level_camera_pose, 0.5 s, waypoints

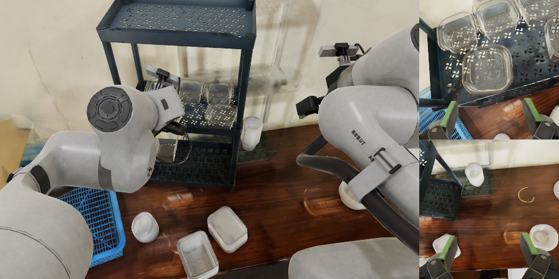R 272 513 529, -11 87 48, 99 3 17, 90. L -128 558 542, 5 75 66, 94 19 -29, 91. Camera 925, 0 76 65, 100 0 0
R568628382489587548599503517090 L468639386505575566594519471091

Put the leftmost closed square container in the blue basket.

L472643401505575566594518472091
